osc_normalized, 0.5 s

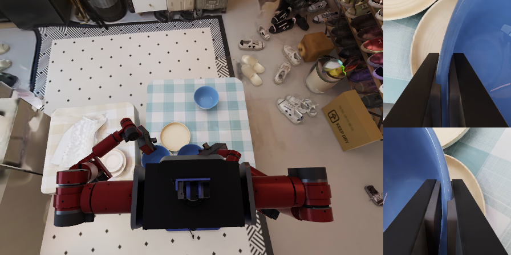R 266 -62 112, 28 55 -79, 53 -77 -35, 4. L 293 223 106, -24 -34 -91, -89 -29 34, 3. Camera -37 6 1328, 35 -1 -94, -3 -100 0

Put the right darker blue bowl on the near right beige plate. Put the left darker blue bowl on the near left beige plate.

[-0.005, 0.000, -0.188, -0.002, 0.000, -0.005, 1.00, -0.002, 0.001, -0.179, 0.011, 0.003, 0.005, 1.00]
